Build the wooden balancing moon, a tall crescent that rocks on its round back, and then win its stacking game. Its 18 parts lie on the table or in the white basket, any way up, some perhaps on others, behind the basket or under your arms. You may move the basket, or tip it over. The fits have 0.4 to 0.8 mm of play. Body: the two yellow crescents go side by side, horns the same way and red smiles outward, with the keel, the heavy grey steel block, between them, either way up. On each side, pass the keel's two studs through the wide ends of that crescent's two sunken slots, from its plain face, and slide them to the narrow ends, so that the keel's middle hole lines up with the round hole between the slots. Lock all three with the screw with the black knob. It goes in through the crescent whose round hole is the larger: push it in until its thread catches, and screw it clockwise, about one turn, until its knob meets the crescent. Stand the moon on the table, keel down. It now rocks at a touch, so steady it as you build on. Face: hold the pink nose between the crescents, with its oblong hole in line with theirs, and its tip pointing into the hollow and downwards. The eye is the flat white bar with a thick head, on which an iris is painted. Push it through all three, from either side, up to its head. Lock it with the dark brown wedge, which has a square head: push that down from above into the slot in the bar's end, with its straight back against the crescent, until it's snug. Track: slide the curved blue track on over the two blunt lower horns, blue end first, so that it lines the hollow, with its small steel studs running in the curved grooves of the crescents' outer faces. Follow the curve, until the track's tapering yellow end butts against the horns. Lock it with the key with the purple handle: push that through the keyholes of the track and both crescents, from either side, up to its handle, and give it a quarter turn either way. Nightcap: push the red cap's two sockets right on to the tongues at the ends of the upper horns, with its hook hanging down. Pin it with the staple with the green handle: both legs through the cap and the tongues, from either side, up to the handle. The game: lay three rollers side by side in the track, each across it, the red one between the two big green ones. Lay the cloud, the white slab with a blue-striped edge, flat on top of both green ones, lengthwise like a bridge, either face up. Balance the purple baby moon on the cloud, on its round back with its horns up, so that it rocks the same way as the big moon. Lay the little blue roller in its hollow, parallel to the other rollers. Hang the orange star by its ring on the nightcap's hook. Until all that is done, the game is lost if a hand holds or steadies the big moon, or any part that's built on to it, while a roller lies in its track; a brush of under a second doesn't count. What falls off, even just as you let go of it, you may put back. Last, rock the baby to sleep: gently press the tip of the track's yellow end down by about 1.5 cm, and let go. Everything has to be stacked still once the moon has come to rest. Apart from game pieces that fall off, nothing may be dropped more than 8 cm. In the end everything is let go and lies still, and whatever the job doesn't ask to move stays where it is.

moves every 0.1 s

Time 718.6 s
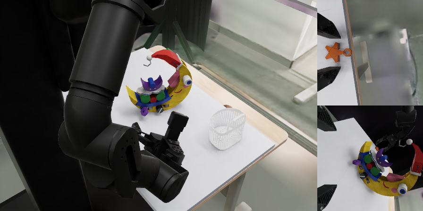C543 R496702438475537589589546506108e474610342 L450725561500600500587500549064e390609529

L499502501
hold
hold
hold
L499501500500500500460
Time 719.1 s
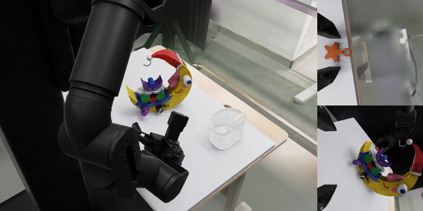C543 R496702438475537589589546506108e474610342 L450726562500600500587500549060e390609529

L499501500500500500460
L499500500500500500460
L500500500500500500460
L500500500500500500460
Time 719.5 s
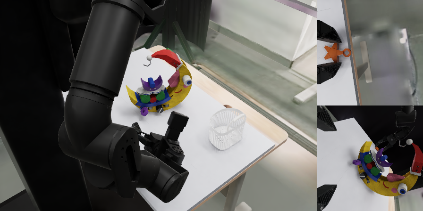C543 R496702438475537589589546506108e474610342 L450726562500600500587500549046e390609529

L499500500500500500460
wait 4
L500487498501501500490
L501473497502502499490
L506473490506506497490
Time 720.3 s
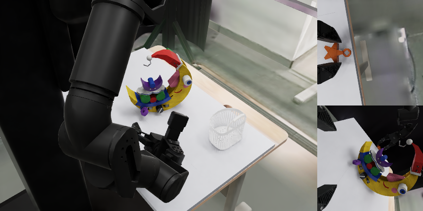C543 R496702438475537589589546506108e474610342 L450719561501600503588497547046e386606530

L508481482509510496490
L510487471510513495490
L509488471512513495490
L509488469512513495490
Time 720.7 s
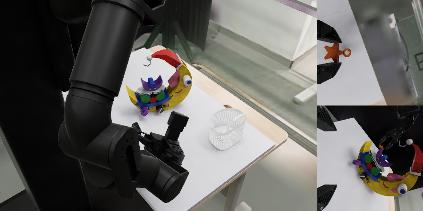C543 R496702438475537589589546506108e474610342 L455712553511597520594484529046e379603528

L509488469511514495490
L509488470511514495490
L509489471512513495490e489504485
L509489470512513495490e490506483
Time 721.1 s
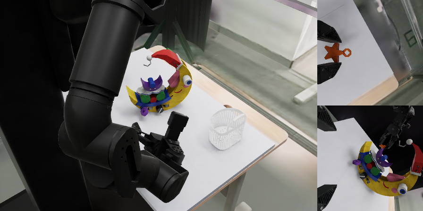C543 R496702438475537589589546506108e474610342 L460707544522591534596474508046e375602525

L509490468511513495490
L509489469511513495490
L510489470511513495490
L510490470511513495490
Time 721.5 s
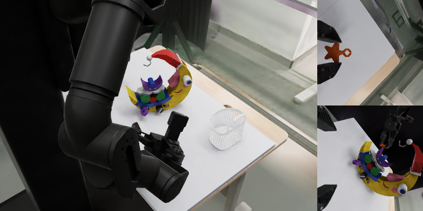C543 R496702438475537589589546506108e474610342 L465701532539580545592466480046e372605519

L510490471512512495490
L508490471512512495490
L508490471511513496490
L509490473512513496490
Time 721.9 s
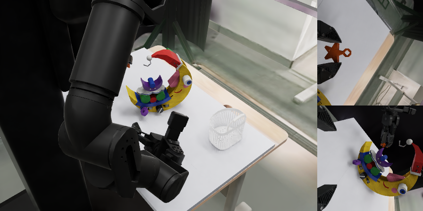C543 R496702438475537589589546506108e474610342 L470695521554568550583466456046e371607513

L510490473512513495490e496507482
L509490472512513495490e496506482
L507490474512512495490
L509490474512512495490
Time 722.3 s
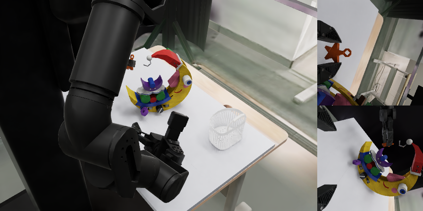C543 R496702438475537589589546506108e474610342 L475689510569553549570470435046e370609508

L510490474512512495490
L510489474512513495490
L510488474513513495490
L511488475513513495490
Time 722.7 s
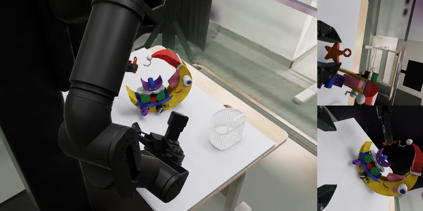C543 R496702438475537589589546506108e474610342 L479684499582538543553479418046e371611505

L512488476513513495490
L508493487507507497490
L507494488506506497490e500503493
L508492484508508496490e501503493
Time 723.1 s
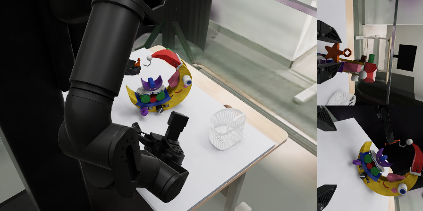C543 R496702438475537589589546506108e474610342 L483680492589528536541487409046e372613503

L506494485507507497490
L504497492504504498490
L504496494504503498490
L505495492504504498490
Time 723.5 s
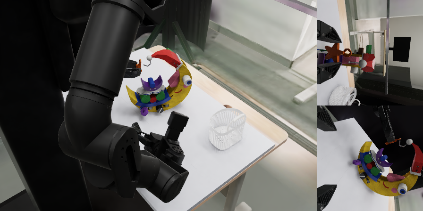C543 R496702438475537589589546506108e474610342 L484678488592523532534493406046e372613502

L505496493504504498490
L504496494504504498490
L504496494503503499490
L504496494503503499490
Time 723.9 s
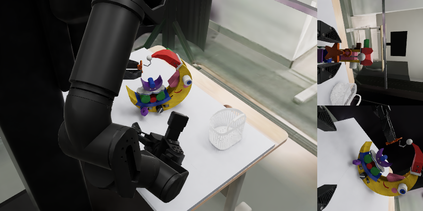C543 R496702438475537589589546506108e474610342 L485677485594520528529497404046e373614503

L504495494503503498490
L503497496503502498490
L502499498
hold
